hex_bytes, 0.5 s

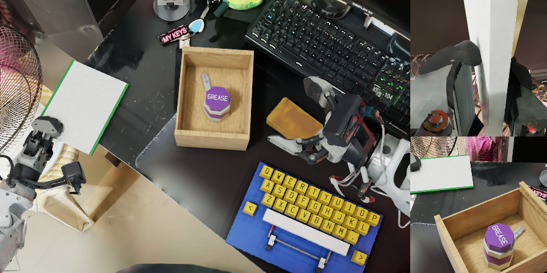R 129 773 254, -84 10 53, 53 0 85, 105. L -336 1074 317, 33 13 93, -4 99 -12, 9. Camera 1079, 0 97 26, 100 0 0

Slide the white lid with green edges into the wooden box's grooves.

7367D293E8008008001F67FE7B27F1892800806FFF
